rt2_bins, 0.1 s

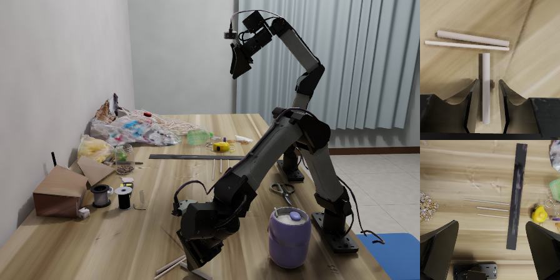R 249 -271 425, 78 -5 -62, 0 -100 7, 87. L 422 374 26, 52 -46 -72, -66 -75 1, 25. Camera 424 1114 597, -6 -95 -31, -100 6 0

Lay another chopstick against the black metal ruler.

0 128 128 128 128 128 128 0 128 128 128 128 128 128 178
